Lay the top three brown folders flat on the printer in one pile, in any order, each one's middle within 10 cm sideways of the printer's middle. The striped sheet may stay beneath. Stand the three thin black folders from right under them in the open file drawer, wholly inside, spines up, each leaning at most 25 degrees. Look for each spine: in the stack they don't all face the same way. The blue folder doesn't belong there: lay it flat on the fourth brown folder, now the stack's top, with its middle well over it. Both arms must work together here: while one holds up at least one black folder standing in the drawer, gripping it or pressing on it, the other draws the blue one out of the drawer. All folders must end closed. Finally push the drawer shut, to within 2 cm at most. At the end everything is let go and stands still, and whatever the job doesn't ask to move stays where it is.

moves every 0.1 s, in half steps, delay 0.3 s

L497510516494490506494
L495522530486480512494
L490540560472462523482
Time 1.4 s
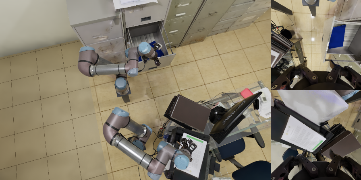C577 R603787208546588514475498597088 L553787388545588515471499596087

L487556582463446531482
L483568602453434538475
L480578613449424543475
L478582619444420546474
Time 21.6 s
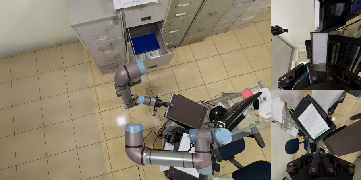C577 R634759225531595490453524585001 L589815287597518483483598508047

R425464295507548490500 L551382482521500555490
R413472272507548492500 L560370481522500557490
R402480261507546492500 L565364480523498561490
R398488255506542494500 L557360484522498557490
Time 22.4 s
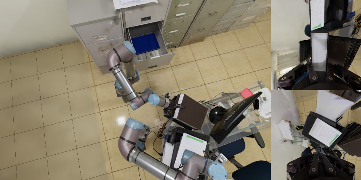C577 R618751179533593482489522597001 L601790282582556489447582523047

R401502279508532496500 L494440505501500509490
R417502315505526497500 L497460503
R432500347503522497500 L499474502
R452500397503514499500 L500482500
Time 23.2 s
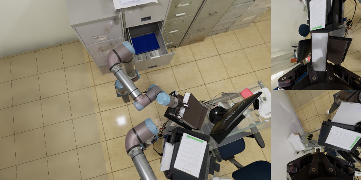C577 R597751131531593479513518598001 L602774282572569493435571527048

R497500495
hold
hold
hold
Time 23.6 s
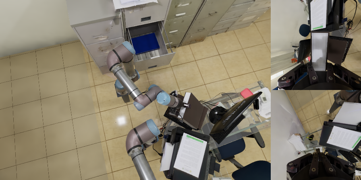C577 R596751128531593478515518597001 L602773282572569493435571527048

hold
hold
L500504500
L500504500
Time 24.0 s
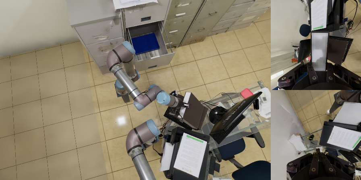C577 R596751127531593478515518597001 L602772282573568493435572526048

L500504500
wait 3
L516488503500514500490
L529474507500526500490
L550462488500548500490
L564448468498564499490
L566454414499576497490
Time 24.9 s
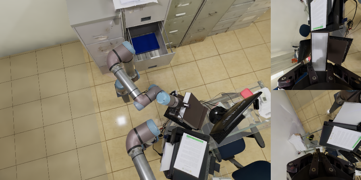C577 R596751128531593478515518597001 L602773283572568492436571528048

L566462368497582497490
L562474325497584497490
L559484294497584497490
L556492283495580496490
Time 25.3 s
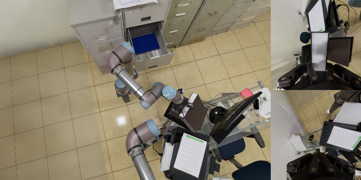C577 R596751128531593478515518597001 L609768279568569475443571542048

L554500278495576496490
L551506281494570498490
L549512285494564498490
L548518289494560498490
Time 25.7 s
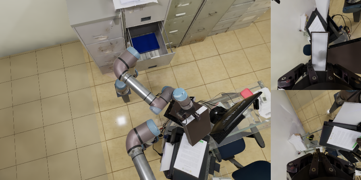C577 R596751128531593478515518597001 L616767256556568453461572558048

L545524292494556498490
L542526295494554498490
L543528300494552500490
L537532327492546500490
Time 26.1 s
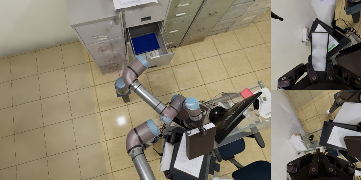C577 R596751128531593478515518597001 L623768230542567438479573565048

L531536353492538500490
L519556405485528500490
L511572449481518500490
L504588493473510500490
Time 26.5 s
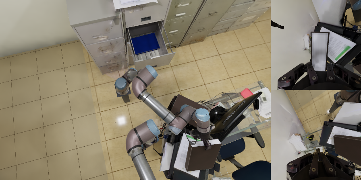C577 R596751128531593478515518597001 L628772206528565429494575566048

L504600528465506500490
L499612550462502501490
L496620561462502501490
L494624561468502503490
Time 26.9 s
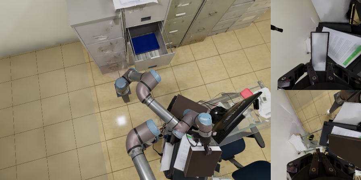C577 R596751128531593478515518597001 L630779198522559422500580561048

L492626558472502502490
L495626551480502502490
L495626542489502503490
L497622537
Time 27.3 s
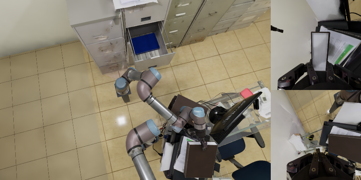C577 R596751128531593478515518597001 L631792204521546414501588547047

L497616530499500504460
L498590520501500503515
L498566512501500503514
L498546506503500503512
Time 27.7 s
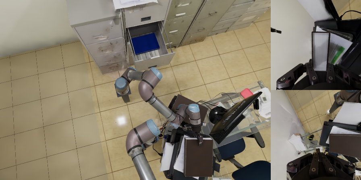C577 R596751128531593478515518597001 L631804210521539411501591541053

L497530503503500503511
L497522501501500503507
L497510501
L498508499
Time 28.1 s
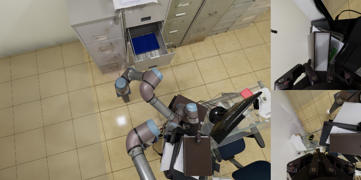C577 R596751128531593478515518597001 L630812212521539411501591541064

L498506499
L498504499
hold
hold
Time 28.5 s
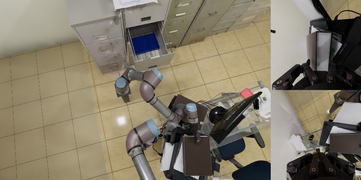C577 R596751128531593478515518597001 L630814212521540411500591541068

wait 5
R510500522499496502500 L497498516
R520500544499492502500 L494498534
R539500591497486501500 L490500547
R556500632497482503500 L489498557
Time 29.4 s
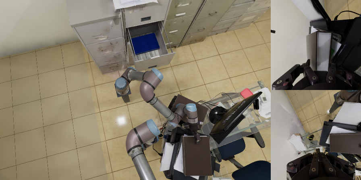C577 R596751128531593478515518597001 L630814212521540411500591541068

R574500675495476503500 L487496563
R587500707494470505500 L486496567
R594500730494468505500 L480474584
R599500744492466504500 L476454599
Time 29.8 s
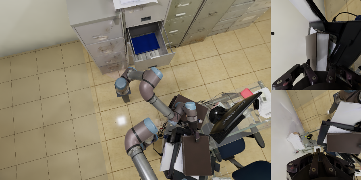C577 R600751137531593479510519598001 L629815217521540411500591541068

R599504748492464504500 L457444633503488505500
R601508751492462504500 L440438661506476508500
R601520749494460506500 L419438688509462513500
R601530749493456508500 L405442705510452516500
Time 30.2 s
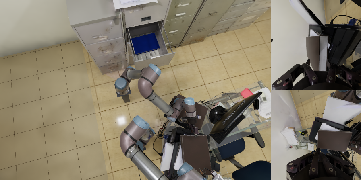C577 R611751163532593481497521598001 L627812226521540411500591541068

R601548743494452513500 L392454716510446516500
R600564740493450515500 L382464721508442515500
R596584731495446517500 L372490718505442512504
R596598726496442520500 L363512715501444509500
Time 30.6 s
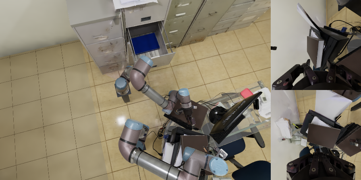C577 R624753192532593484480523595001 L618804247531543415491590543068

R592616717495438524500 L356546703497448503509
R591628708496436526500 L351572693494452500509
R589640701496434528500 L358604670484460491509
R586646696496434528500 L368626650476466482508
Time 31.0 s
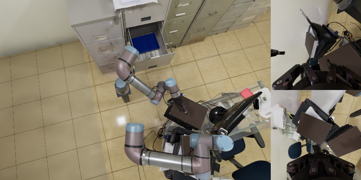C577 R636763220529595489458523588001 L603801273547547425476588541069

R586652690496434528500 L401636610468474474505
R565616643497450522500 L428616578469484472500
R564620639497450522500 L453614550466490469500
R545584598497464516500 L466596536469494472500
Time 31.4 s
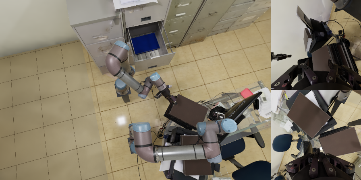C577 R647779244520598493434519573001 L587812293561541432473591531078

R552604581498468514500 L476592524470496470500
R563624568498470514500 L482592517470498470500
R574644539499478510500 L486570512478498476500
R581658516500482508500 L489550509484500485500
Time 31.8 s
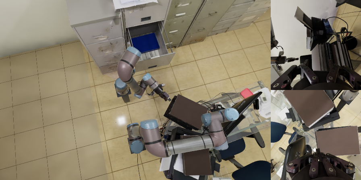C577 R655793261512599495419513557001 L581826300569523432484597517081

R571646499499490504500 L494530506492500491500
R560630487499494502500 L497516503
R542592486 L499510502
R526560489 L499506502
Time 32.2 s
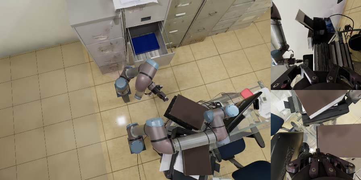C577 R664808266508600496413509549001 L579834301571509430494600507081

R514534494 L499504502
R508518496
R503508499
hold
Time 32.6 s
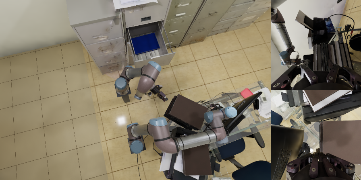C577 R670821265508600496412509547001 L579836302571507430495600505081

R497496501
R497494501
R497494501
R497494501
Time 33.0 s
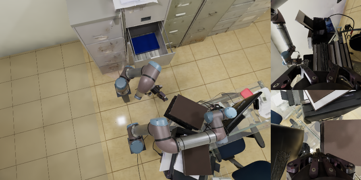C577 R671823265508600496412509547001 L579836302571507430495600506081

R497494501
R499494502
R499496502
R499496502
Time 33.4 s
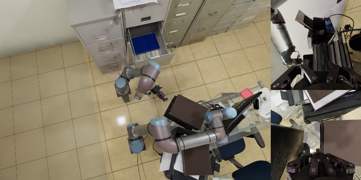C577 R670823265508600496412509547001 L579836302571508430495600506081

hold
hold
hold
hold
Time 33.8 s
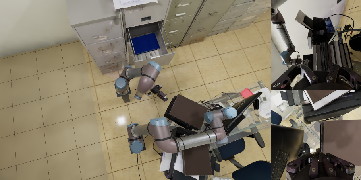C577 R670822265508600496412509547001 L579836302571508430495600506081

hold
R503524499
R503544497
R506572495
R506594494
R508602494
R506602494
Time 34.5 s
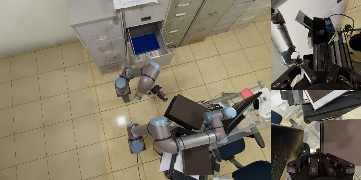C577 R670824265508600496412509547001 L579836302571507430495600506081

R506578495
R504554495
R501532496
R501520498
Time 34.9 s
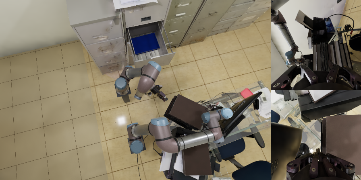C577 R671835264509600496412510547001 L579836302571507430495600506081

R491512503
R481508509
R468504515
R460498521
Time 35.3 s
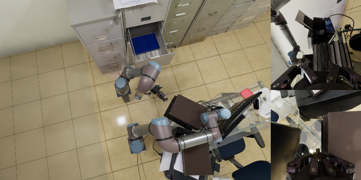C577 R671839264508600496412509547001 L579836302571507430495600506081

R450498526
R445498529
R442498532
R440498532
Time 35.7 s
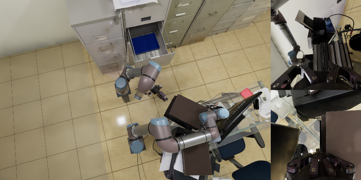C577 R669840265509600496412510547001 L579836302571507430495600506081

R437498535
R432498536
R432498538
R500500500
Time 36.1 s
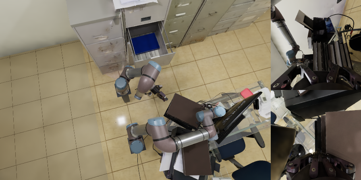C577 R663840269509600496412510547001 L579836302571508430495600506081

hold
R510500495
R513500493
R510500495
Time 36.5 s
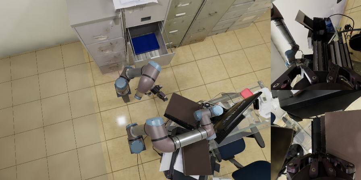C577 R659840270509600496412510547001 L579836302571508430495600506081

R506498495
R503498497
hold
hold
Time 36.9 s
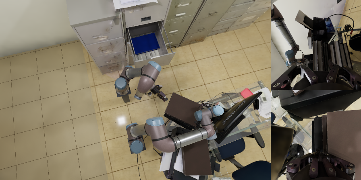C577 R661840270508600496412509547001 L579836302571508430495600506081

hold
R488498505
R477496512
R465494519
R455492524
R455492524
R457492522
R462494522
R464494520
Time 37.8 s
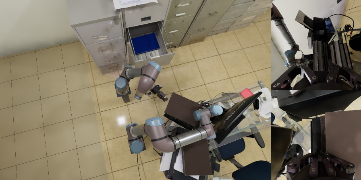C577 R658840271508600496412509547001 L579836302571508430495600506081

R475488513
R487480509
R497472503
R503466499
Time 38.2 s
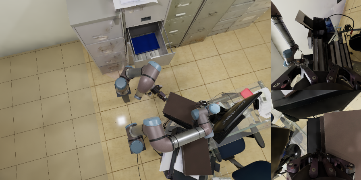C577 R654840273508600496412509547001 L579836302571508430495600506081

R504450499
R503438499
R500428500
R497422501
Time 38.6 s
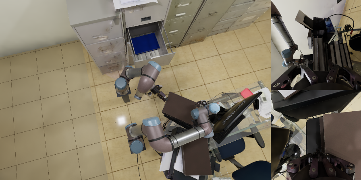C577 R652838274508600496412509547001 L579836302571508430495600506081

R497414503
R495408503
R497426503
R497446503
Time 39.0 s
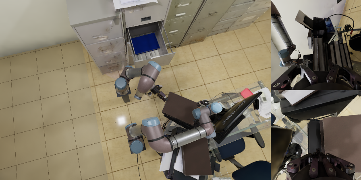C577 R653831274508600496412509547001 L579836302571508430495600506081

R497466501
R497480501
R497486501
R497490501
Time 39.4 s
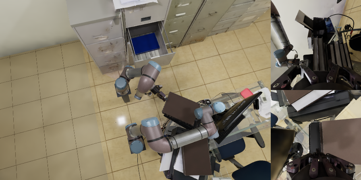C577 R653823274508600496412509547001 L579836302571508430495600506081

R499494502
hold
hold
hold
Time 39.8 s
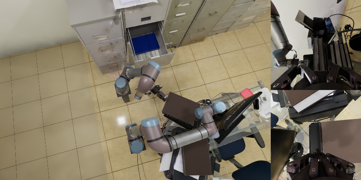C577 R652820274508600496412509547001 L579836302571507430495600506081

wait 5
R500504500
R494480498501500498500 L513506491493500496500
R489454496501500496500 L526512485488500490500
R478404491503502490500 L538514472488500490500
R467354484505504485500 L547514462490500491500
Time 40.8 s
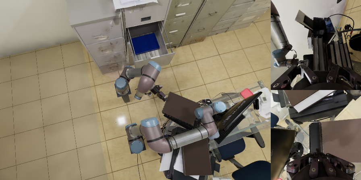C577 R652820274508600496412509547001 L579836302571507430495600506081

R459318458505512478500 L549510456494500494500
R451294435506520475500 L550506455
R444296389506536473500 L538504466498500499460
R441302352506550473500 L526504477500500500460
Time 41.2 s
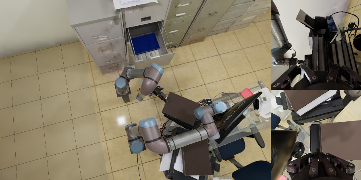C577 R650811273511599497413511548001 L583837299571501430499600501081

R439316316506562475500 L519480485505500512460
R438330293506570475500 L516456490510498522490
R435346277507574477500 L523416488516498536460
R500500500500500500500 L500500500500500500460
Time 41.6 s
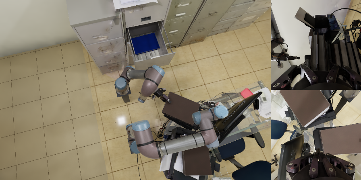C577 R645787262521598497421519559001 L587837295571500430500600500073

R500500500500500500500 L500500500500500500460
R510526541499486504500 L497506501499500497460
R507514525499492502500 L497506503499500497460
R501502509
